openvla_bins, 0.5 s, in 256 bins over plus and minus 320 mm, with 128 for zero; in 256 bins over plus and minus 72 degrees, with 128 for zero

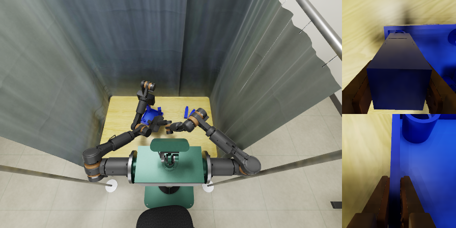R -191 97 1321, -62 13 77, 38 -82 44, 6. L -203 -80 1301, -3 47 88, 92 36 -17, 29. Camera 1233, 1 -48 -88

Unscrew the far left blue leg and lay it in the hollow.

128 128 128 128 128 128 0 126 117 114 126 146 138 63
